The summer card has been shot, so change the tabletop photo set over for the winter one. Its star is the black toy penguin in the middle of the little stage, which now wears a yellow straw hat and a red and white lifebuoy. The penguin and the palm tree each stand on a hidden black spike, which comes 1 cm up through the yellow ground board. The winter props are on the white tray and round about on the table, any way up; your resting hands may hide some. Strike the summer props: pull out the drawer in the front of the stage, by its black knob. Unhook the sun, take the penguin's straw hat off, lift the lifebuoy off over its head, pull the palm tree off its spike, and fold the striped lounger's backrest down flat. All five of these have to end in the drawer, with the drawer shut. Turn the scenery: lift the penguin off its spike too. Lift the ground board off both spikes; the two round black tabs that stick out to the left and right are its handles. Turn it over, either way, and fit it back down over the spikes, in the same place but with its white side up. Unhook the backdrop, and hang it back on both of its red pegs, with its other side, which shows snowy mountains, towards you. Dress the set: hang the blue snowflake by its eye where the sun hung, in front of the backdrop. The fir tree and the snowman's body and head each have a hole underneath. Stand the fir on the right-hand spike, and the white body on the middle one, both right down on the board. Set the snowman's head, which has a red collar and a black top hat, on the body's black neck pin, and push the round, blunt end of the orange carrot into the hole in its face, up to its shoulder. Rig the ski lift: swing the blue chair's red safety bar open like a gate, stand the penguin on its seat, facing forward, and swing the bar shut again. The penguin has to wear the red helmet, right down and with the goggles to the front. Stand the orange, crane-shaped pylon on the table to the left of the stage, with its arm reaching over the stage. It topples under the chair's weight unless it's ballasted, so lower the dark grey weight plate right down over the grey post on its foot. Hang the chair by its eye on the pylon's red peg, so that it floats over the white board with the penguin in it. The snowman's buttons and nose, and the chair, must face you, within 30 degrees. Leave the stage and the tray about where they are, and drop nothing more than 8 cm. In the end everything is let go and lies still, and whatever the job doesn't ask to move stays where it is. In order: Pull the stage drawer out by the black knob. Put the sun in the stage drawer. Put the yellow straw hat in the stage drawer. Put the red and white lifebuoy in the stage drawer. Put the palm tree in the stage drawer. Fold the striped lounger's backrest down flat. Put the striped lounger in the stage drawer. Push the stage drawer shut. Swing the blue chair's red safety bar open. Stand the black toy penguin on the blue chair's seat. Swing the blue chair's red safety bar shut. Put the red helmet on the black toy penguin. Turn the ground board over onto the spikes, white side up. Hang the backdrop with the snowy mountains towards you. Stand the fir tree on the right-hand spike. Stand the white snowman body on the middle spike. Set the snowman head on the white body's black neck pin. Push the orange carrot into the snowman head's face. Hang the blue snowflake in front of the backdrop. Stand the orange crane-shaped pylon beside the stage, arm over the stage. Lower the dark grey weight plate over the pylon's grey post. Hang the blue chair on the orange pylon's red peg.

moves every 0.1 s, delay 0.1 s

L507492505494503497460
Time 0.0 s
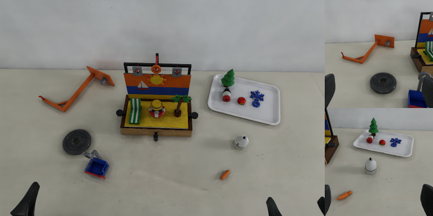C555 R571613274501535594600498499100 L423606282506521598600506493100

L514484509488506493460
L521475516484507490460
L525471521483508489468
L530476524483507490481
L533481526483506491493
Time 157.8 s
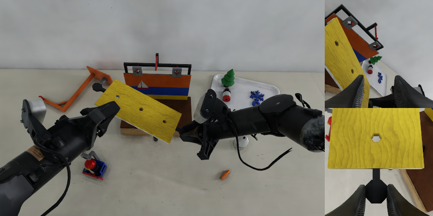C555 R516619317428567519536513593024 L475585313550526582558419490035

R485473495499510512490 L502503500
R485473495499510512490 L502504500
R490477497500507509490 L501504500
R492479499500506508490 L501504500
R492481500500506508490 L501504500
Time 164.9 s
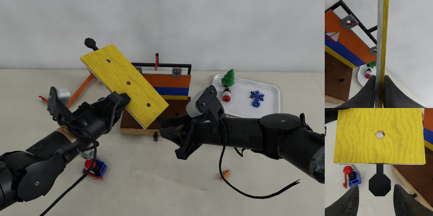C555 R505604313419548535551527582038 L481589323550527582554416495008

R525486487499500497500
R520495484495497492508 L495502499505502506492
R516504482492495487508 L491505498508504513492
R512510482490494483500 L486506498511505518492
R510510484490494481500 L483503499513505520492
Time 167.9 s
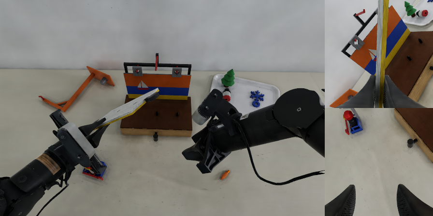C555 R517607301440579513552526582046 L467605318551526582550568447008

L504507499512504519492
L505506499512504519492
L505507499512504519492
L505507499512504519492
L506507499512504519492
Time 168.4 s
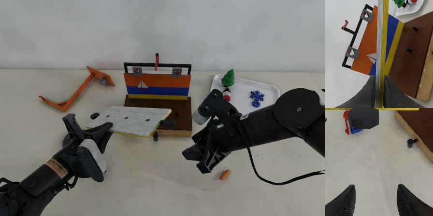C555 R517607301440579513552526582046 L471609316552526582524587457008

L505507499511503518492
L504506500510503516492
L503505500509502513492
L503505500508502512492
L504505500508502512492
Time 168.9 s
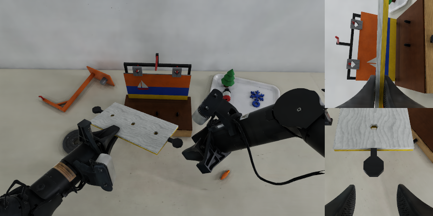C555 R517607301440579513552526582046 L474611315552526582501595469008

L503505500508502512492
L501504500505501508492
L499501501503499504492
L498500501
L497500501
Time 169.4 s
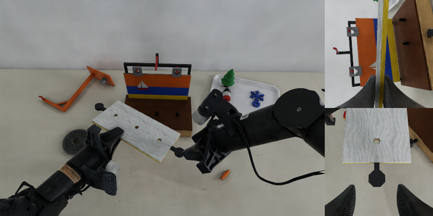C555 R517607301440579513552526582046 L476613315552526582485597479008

L497500501
L497500501
L498501501
hold
hold
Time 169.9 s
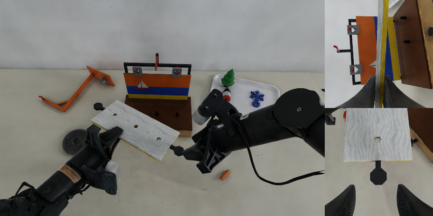C555 R517607301440579513552526582046 L475613315550525583486597479008

hold
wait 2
R497507501502500500500
R494513503503499500500
R491518503503498500500
R491519504
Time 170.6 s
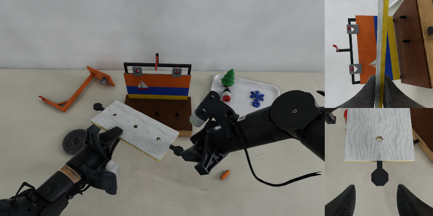C555 R516609301440579513550525583046 L475613315550525583486597479008

R493514503
R494512502
R494510502
R494511501
R495510501
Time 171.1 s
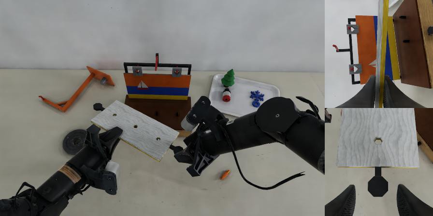C555 R513613302439578513549524584046 L475613315550525583486597479008

R496509501
R496509501
R497508501
R498507500
R499505500
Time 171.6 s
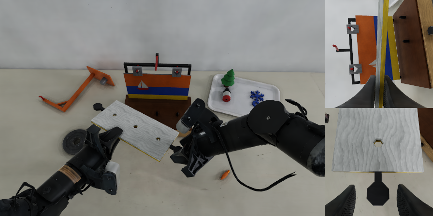C555 R511616303439578513549524584046 L475613315550525583486597479008

R500504500
R501503500
R501503500
R501503500500501500460
R501502500500501500460
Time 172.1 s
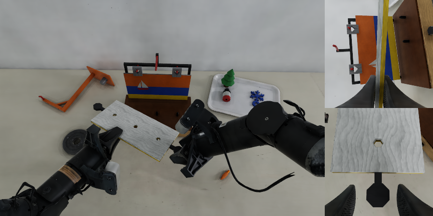C555 R511616303439578513549524584039 L475613315550525583486597479008

R500501500500501500470
R500501500500500500477
R500501500500500500477
R500500500500500500477
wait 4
L500499500500500499516
L500499500500500500516
L500499500500500500512
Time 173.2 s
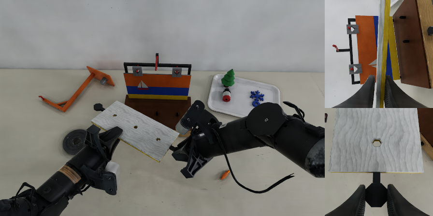C555 R511617303439578514550524584024 L475613315550525583486597479011

hold
R500498501
R500498501
R500498501
R500498501
R500498501 L500502500
L495500490
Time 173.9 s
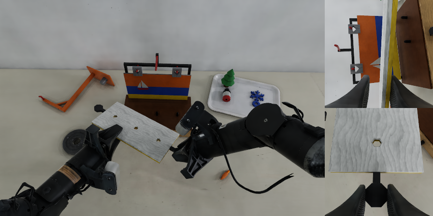C555 R511618302440579513550524583024 L475612315550525583487597479023

L489497481
L484496474499499500500
L482496474498498499500
R504503511502497499490 L479496483496494494500
R508507521504493499490 L476498491494491489500
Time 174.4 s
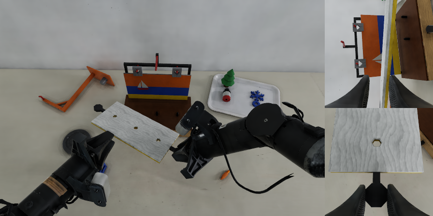C555 R511618303440579513549524584024 L471609308550524584489597479023

R512511532506489498490 L476499497493489486500
R515514536506488498490 L476499500493488485500
R513513531505489498490 L478500502494489487500
R514513530504488498490 L478501502494489487500
R515514532504487498490 L478501502493489487500
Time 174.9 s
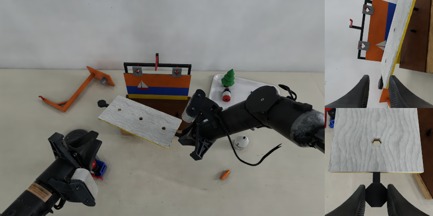C555 R516622316440579513539515591024 L463606308543521588509596473023

R516515533504486498490 L479501502493489487500
R517516533505486497490 L478501502493489487500
R517516533505486497490 L478500503494489487500
R516515532505487497490 L479500503494489487500
R516515532504487498490 L479500503494489487500
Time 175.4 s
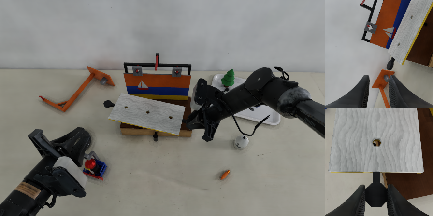C555 R522628331441580509522505597024 L456604310533521592529590469023

R517516533504486498490 L479499503494489486500
R517516532504486498490 L480498503494489486500
R512511518501491498490 L478496505494487484500
R507506505499495499490 L475494506493486482500
R503502497498498500490 L473493506493484481500
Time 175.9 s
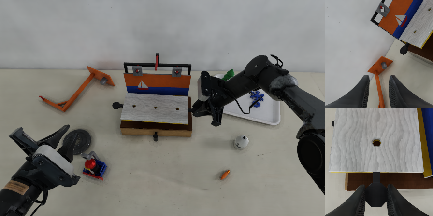C555 R528634345442581507507497600024 L447603311523524594550581468023

R501501496 L473493506493484480500
R501501496 L474494505493485481500
R501501496 L476495505494487483500
R501501497 L481497504495490486500
R501501498 L488498503497493491500
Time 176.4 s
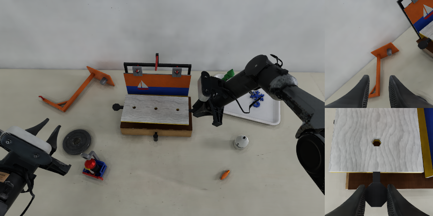C555 R528634344442581505506498600024 L437600313510529595573563473023

R501501499 L491499502497494492500
L490498502497494493500
L490498502498494493500
L489498502498495494500
L489497502498495494500
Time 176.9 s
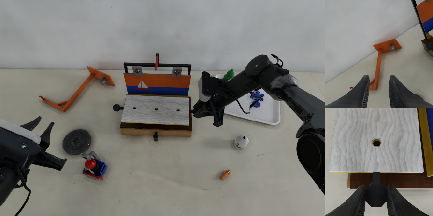C555 R528634344442581504506498600024 L433599314506532595581554477023

L491497502498495493500
L494498502498496495500
L496499502499498497500
L497500501
hold
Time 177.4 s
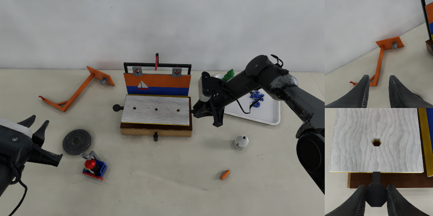C555 R528634344442581504506499600024 L431599315503534594586548480023

hold
hold
hold
hold
hold
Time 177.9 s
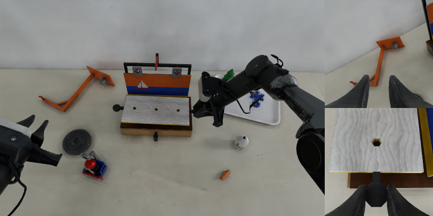C555 R528634344442581504506499600024 L431599315503534594586547480023

R500503503
R500506507
R500506506
R500505507
R500505506501499500490
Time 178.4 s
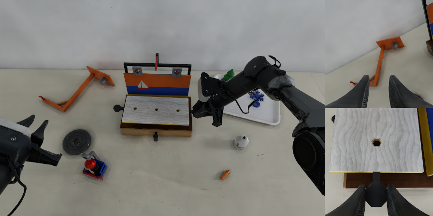C555 R528636345442581504505499600024 L430599315503534594586547480023

R501505507
R501506505
R501507504
R500506503
R499503503
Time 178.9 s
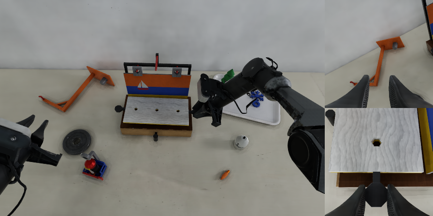C555 R529639346442581503505500600024 L430599315503534594586547480023

R499501503
R500499503
R500498504
R499498504
R499498503
R500499503
R500499502
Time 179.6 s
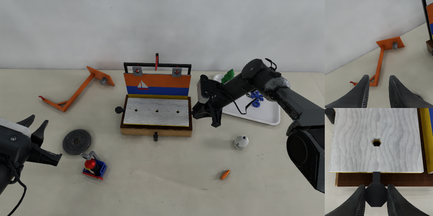C555 R529640347442581503505500600024 L430599315503534594586547480023

hold
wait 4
R499501500
R499503500
R499505500
R499507499
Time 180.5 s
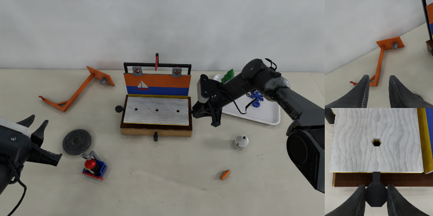C555 R529640348442581505505498600024 L430599315503534594586547480023

R499509498
R499511497
R499512497
R499512497
R499513497
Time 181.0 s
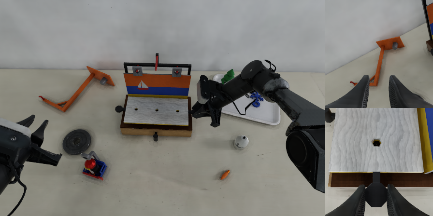C555 R529641348442581506505497600024 L430599315503534594586547480023

R499515497
R499515496
R499514496497500499490
R499514496497500499490
R499514496497500499490
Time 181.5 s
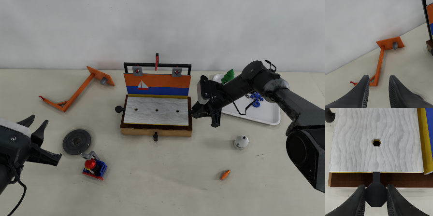C555 R528641348441581506504496600024 L430599315503534594586547480023

R500500500500500500490
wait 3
R500496499499500499490
R500491497498500499490
R500490497498501498490
R500490496498500498490
R499494497
R499497498
R500497498
